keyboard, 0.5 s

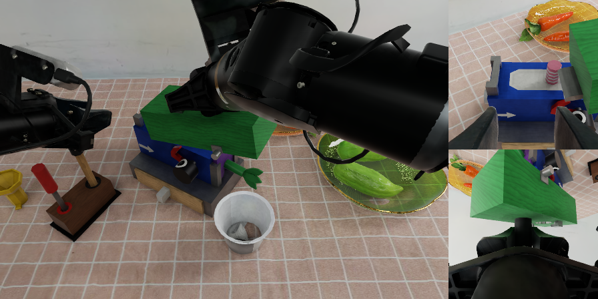R -14 243 353, -21 60 77, -94 10 -33, 24. L -193 283 352, 45 48 76, 86 0 -51, 36. Camera 529, -2 71 70, 100 3 0

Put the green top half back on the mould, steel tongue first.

R> a27 f3 w42 i1 e2 x24
